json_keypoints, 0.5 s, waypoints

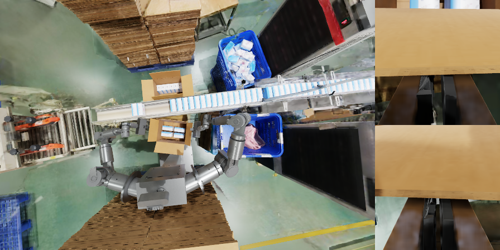R 315 -264 377, -9 37 -92, 96 -22 -18, 2. L 401 200 378, -13 -41 -90, -98 21 4, 4. Camera 336 -214 1592, 4 -1 -100, -10 -99 0
{"right": {"points": [326.5, -308.3, 488.0, 304.4, -261.6, 379.1, 325.9, -266.5, 375.0]}, "left": {"points": [416.5, 249.5, 485.8, 389.5, 202.4, 378.1, 413.2, 197.2, 377.1]}}

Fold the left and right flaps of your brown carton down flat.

{"right": {"points": [326.8, -272.8, 494.9, 307.6, -231.3, 383.4, 329.2, -236.2, 380.1]}, "left": {"points": [410.1, 217.0, 491.4, 384.3, 171.8, 382.6, 407.1, 166.7, 381.9]}}
